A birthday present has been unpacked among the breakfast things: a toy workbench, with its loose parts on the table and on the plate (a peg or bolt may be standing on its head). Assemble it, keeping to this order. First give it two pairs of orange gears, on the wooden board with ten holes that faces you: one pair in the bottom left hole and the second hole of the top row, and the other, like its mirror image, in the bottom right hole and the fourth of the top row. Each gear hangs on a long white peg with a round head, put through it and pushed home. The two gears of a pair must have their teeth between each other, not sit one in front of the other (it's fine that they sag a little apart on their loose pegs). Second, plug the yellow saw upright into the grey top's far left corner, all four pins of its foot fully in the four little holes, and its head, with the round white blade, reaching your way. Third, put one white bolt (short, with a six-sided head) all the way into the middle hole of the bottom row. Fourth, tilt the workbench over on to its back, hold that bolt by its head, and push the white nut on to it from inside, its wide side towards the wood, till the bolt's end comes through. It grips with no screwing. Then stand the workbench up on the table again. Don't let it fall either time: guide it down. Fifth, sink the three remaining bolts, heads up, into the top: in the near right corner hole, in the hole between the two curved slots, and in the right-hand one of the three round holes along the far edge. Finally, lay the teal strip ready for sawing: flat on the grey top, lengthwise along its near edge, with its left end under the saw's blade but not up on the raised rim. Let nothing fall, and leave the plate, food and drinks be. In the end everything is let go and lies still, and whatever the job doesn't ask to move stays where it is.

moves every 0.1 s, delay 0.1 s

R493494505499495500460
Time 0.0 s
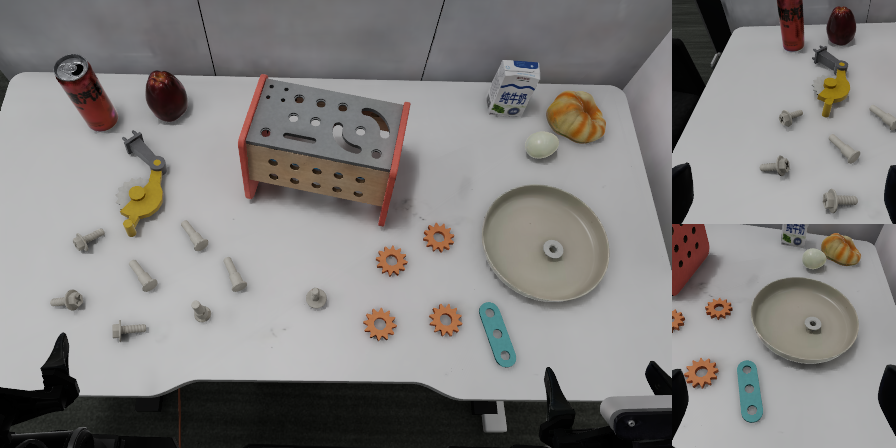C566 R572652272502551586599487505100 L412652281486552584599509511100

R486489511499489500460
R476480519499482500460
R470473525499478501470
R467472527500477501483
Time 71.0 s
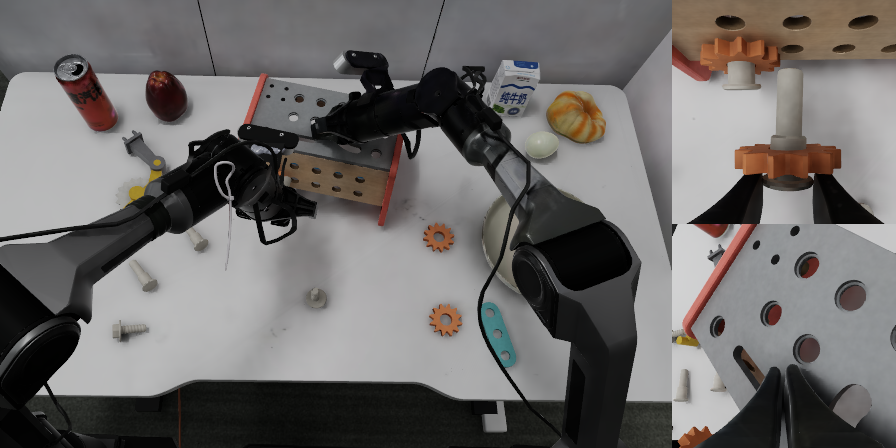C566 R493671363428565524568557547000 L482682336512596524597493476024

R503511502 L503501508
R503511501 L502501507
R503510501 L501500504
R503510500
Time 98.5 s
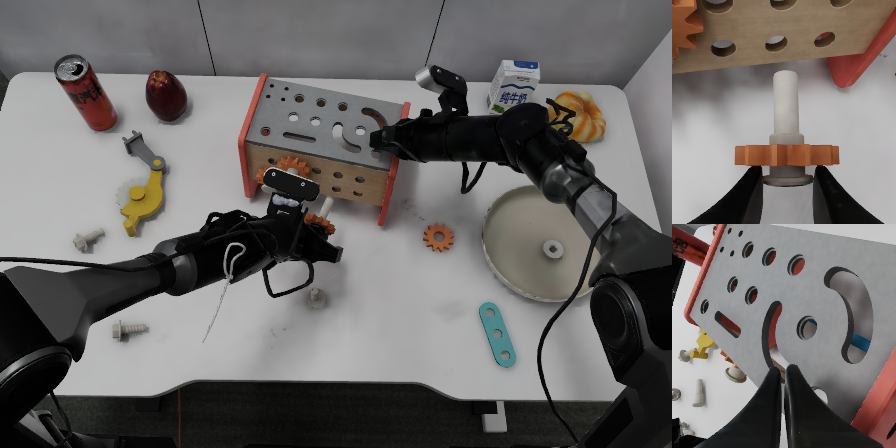C566 R515668357428559537569565531000 L499689330537583540590478462024

R506510509499503500500 L520504490486493502490
R505507508499503500500 L516504491488495502490
R505503508500503500500 L509503494492497502490
R505502508500504500500 L505504500495497502490
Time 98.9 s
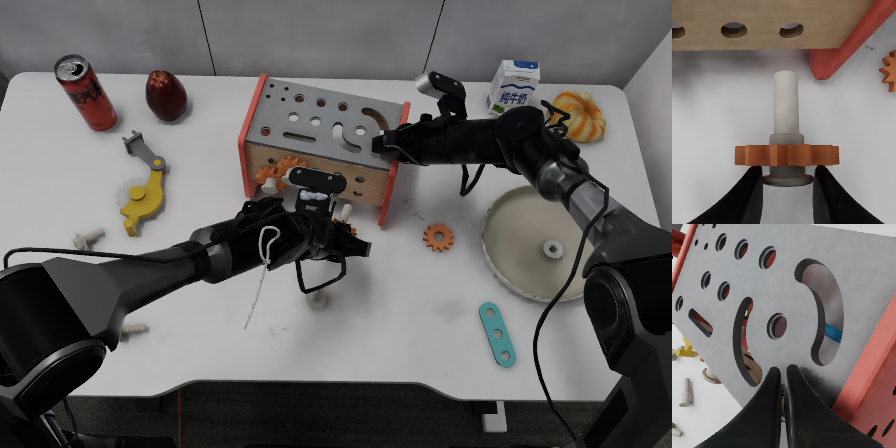C566 R515671357429560536570565530000 L505689328535588533592475469024

R506504507500504500500 L503505504497498501490
R506505507500504500500 L503504506497497501490
R506507506499503500500 L502504507497498501490
R506508506499503500500 L501504508498497501490
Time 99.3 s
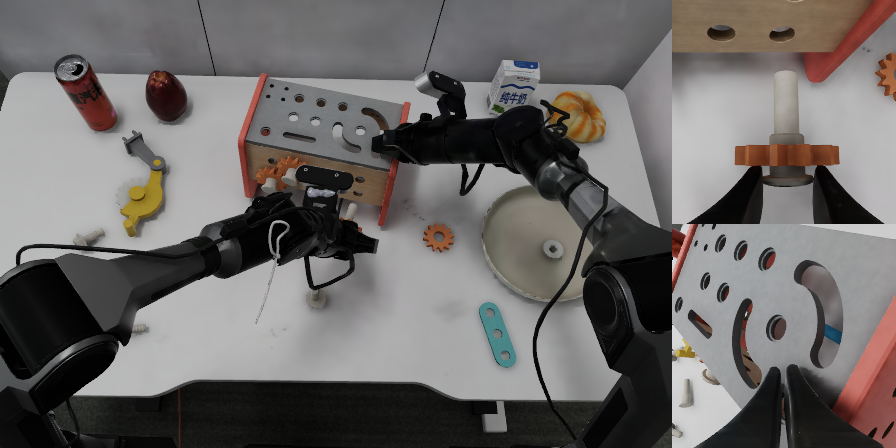C566 R515671357429560536570565530000 L507690329534588532592475471024

R506509506499503500500 L501504509498497501490
R506510506498504499500 L499504507498497501490
R506510506498504499500 L498504505498498501490
R506510506498504499500 L496503503498498501490
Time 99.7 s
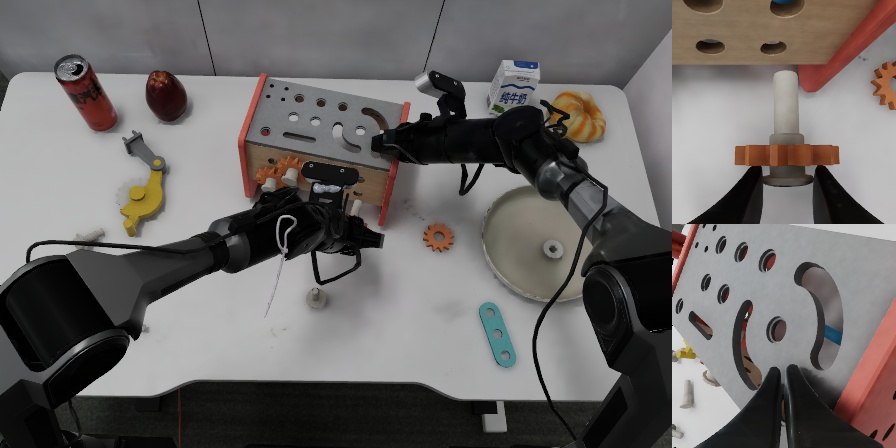C566 R515671358428560536569566529000 L509690330534588532592474472024

R506510505499503499500 L496503503
R506510505499503499500 L496503502
R506510505499503499500 L497503502
R506509505499503499500 L497503501
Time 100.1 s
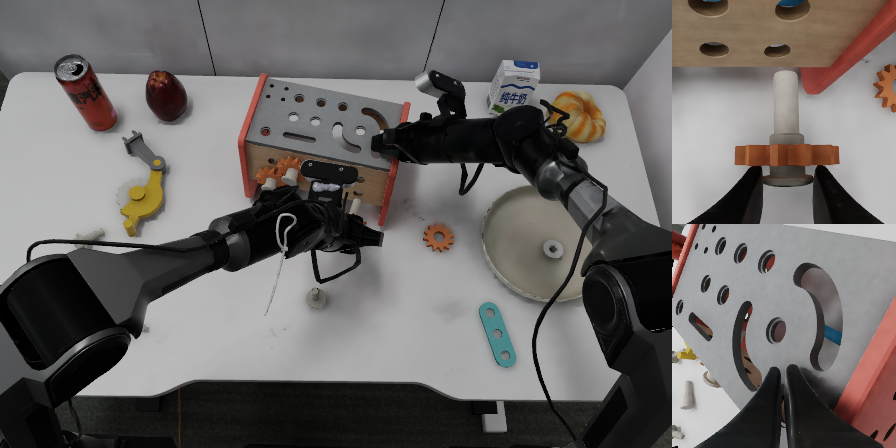C566 R515671358428560536569566529000 L508690331534588532593474473024

R506509504 L498502500
R506509504
R506509504
R505508503
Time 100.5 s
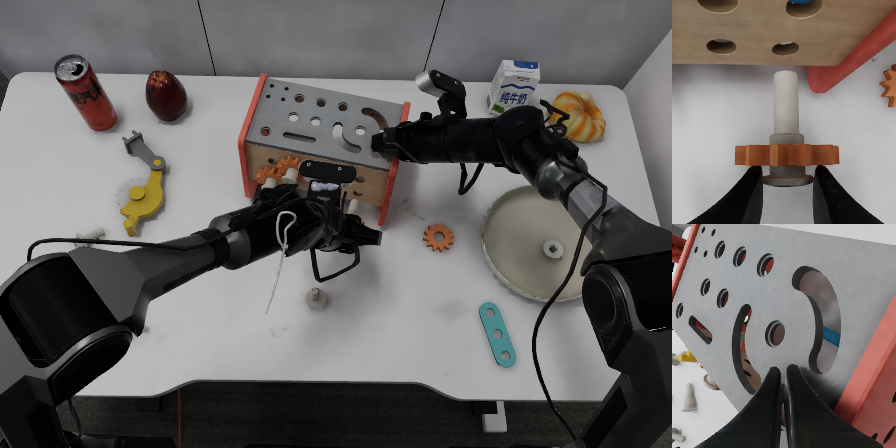C566 R515671358428559537569566528000 L508691331533589531593475474024

R505508502
R505508502
R505508502 L500498501
R505508502 L500497502
R505508502 L501498505
R505508502 L502499507501499499490
R505508502 L502501507
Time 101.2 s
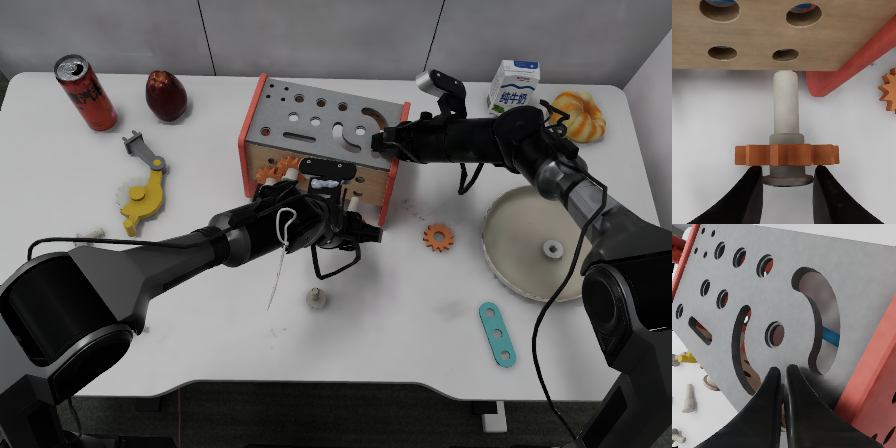C566 R515671358428559537569566528000 L508690332533589532593474475024

R505508502 L502501507
R505508502 L503500509
R505508502 L503500509
R505508502 L502501508501499499490
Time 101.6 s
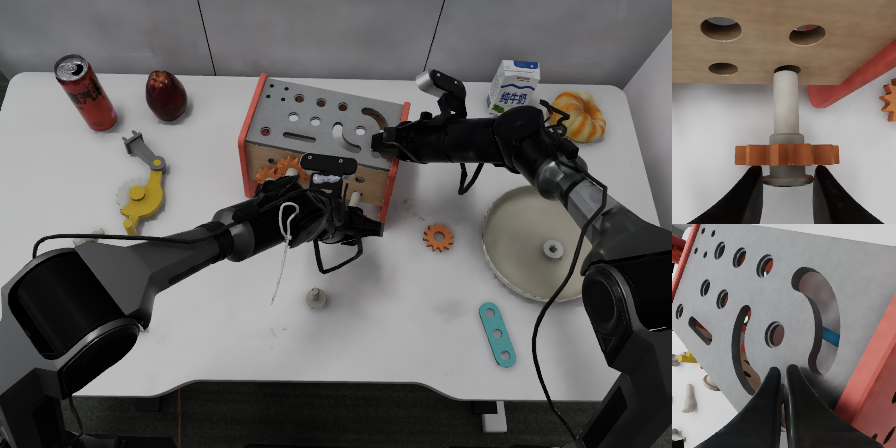C566 R515671358428559537569566528000 L509691335533589532593474475024

R505508502 L502501508
R505508502 L503501508
R504508502 L503501509
R504507502 L503501508502499500490
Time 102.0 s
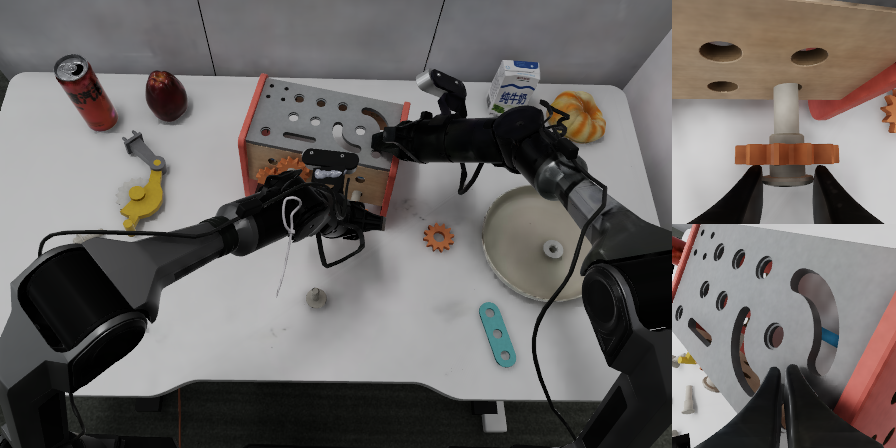C566 R515671359428559537569566528000 L509691337533588533593473476024

R504507501 L502501507
R504508501 L502501508
R504508502 L502501509501500499490
R505508502 L502501508
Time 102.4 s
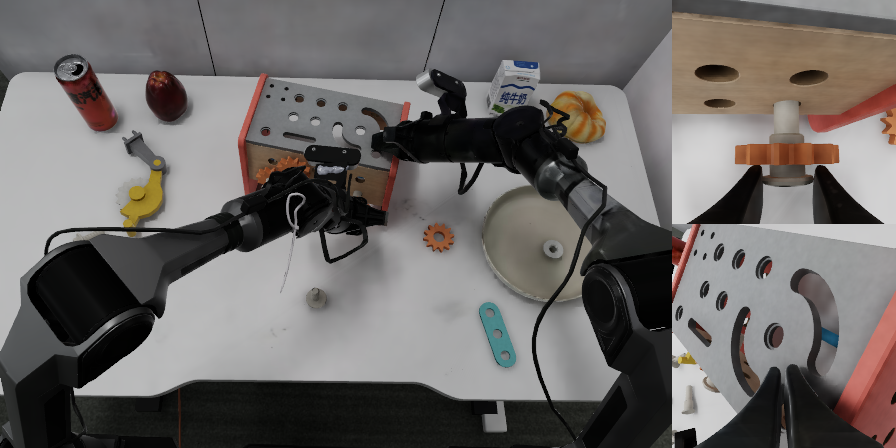C566 R515671359428559537569566528000 L510692339533588534594473477024

R504507501 L502501509502500500490
R504508501 L502501509502499500490
R504507501 L502501508
R504507501 L501501506
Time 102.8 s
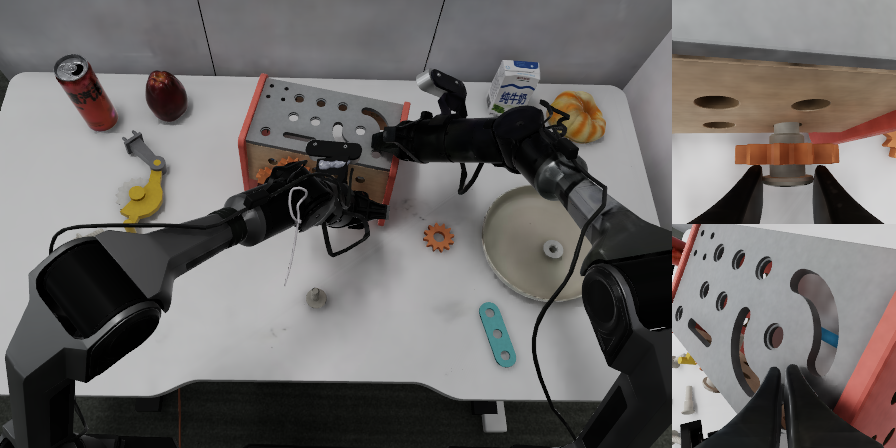C566 R515671359428559537569566528000 L511692342534588535594473478024

R504507501 L500500503
R504508501
R504508501
R504507501
R504507501
R504508501
R504508501
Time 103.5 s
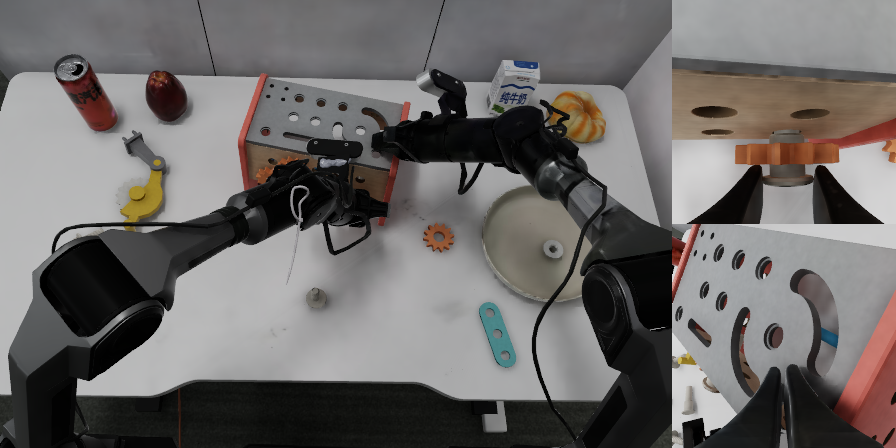C566 R515671359428559537569566528000 L511692342534588535594473478024

R504507501 L500500501501500500514
R504508501 L500500501500500499510
R504508501 L500500501500500499507
R504507501
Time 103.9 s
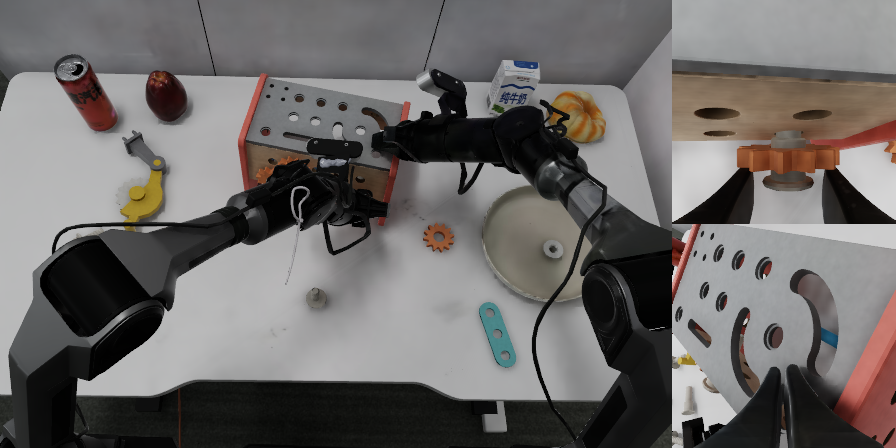C566 R515671359428559537569566528000 L511692343533587535594473478033

R504507501
R504507501
R504508501
R504508501
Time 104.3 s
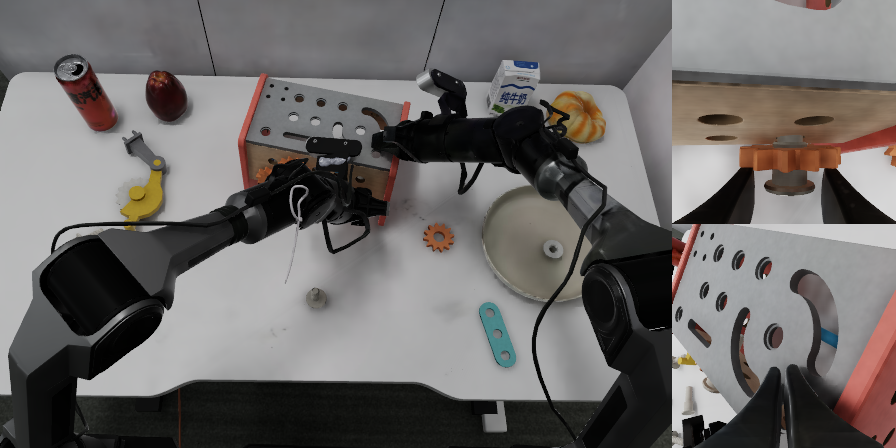C566 R515671359428559537569566528000 L511692343534587536594473478033

R504507501 L500501501
R504507501 L501501502
R504507501 L501501504
R504508501 L501501505
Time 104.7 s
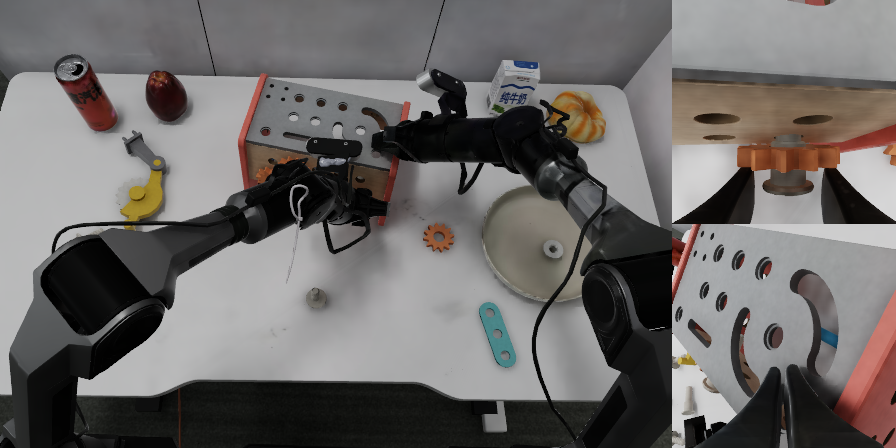C566 R515671359428559537569566528000 L511693343534587535594472478033

R504508501 L501500504
R504507501 L500499503
R502497500501500499500 L499498501
R500487499504500499500 L499498498
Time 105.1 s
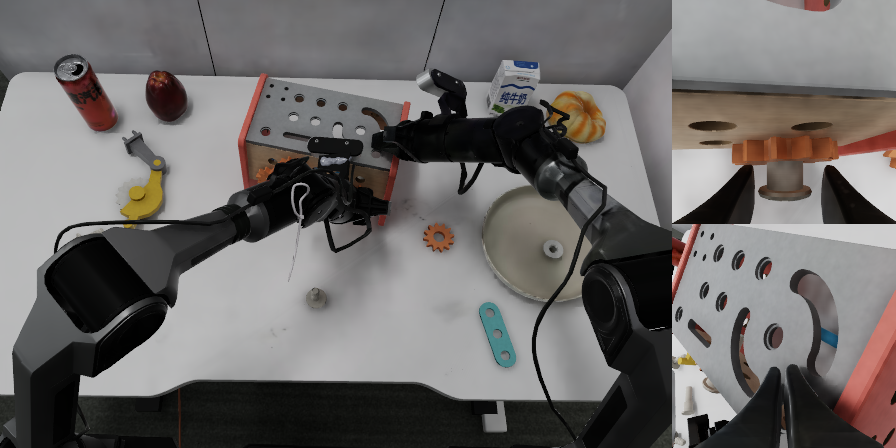C566 R515671359429559538569566528000 L512693343534587535594472478033

R507475501507502499500 L496494491
R514463502511504499500 L494490483500501501500
R526462502513508497500 L484487480500499501500
R534462503514511496500 L478484478500497501500
R529469502512509497500 L479487482500497501500
